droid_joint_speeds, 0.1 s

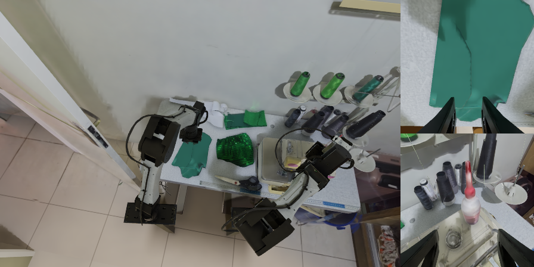R joints -51 57 37 -9 -8 -4, 232 -465 300, 65 -58 -49, -67 -75 0, 63. L joints -23 121 80 -51 0 -18, 347 74 95, -2 1 -100, -9 -100 -1, 30. Camera -124 22 1047, 48 1 -88, 4 -100 1

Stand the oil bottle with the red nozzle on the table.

[0.01, 0.23, 0.04, 0.16, 0.02, 0.01, 0.37, -0.01, 0.13, -0.12, 0.20, -0.01, -0.03, 0.69]
